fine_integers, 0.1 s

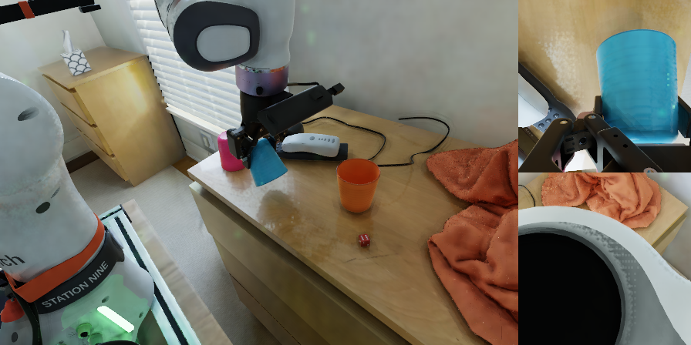R 360 50 80, -7 21 -98, -100 -2 6, 66. Camera 98 -380 438, 40 67 -62, 78 -61 -16
36044,4995,7995,-21581,21192,2956,6578

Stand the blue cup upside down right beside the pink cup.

36396,7042,8367,-20527,19282,5274,2593
